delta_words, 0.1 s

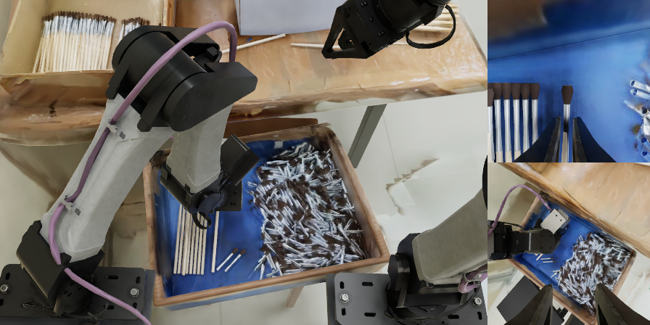R 123 500 416, -51 85 12, 69 32 65, 30. L -50 870 366, 8 92 39, 100 -6 -5, 8. Camera 906, 0 90 44, 100 0 0

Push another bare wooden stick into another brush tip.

R down 1 tipaway 0 L left 19 down 4 near 6 ccw 1 tipleft 4 close 8
